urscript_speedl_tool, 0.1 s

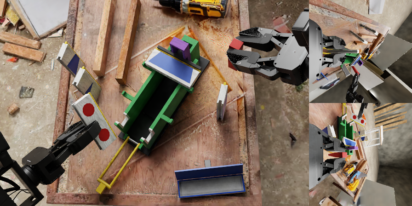R 64 686 362, -75 42 51, 56 0 83, 22. L -273 730 212, 57 41 72, 76 -60 -26, 15. Camera 849, -16 93 33, 99 17 0

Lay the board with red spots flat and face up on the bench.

speedl(in_tool([0.000, 0.000, 0.000, 0.00, 0.00, 0.00]), a=5) # right
rq_move(237) # right
speedl(in_tool([-0.020, -0.049, -0.008, 0.11, -0.08, -0.71]), a=5) # left
rq_move(255) # left
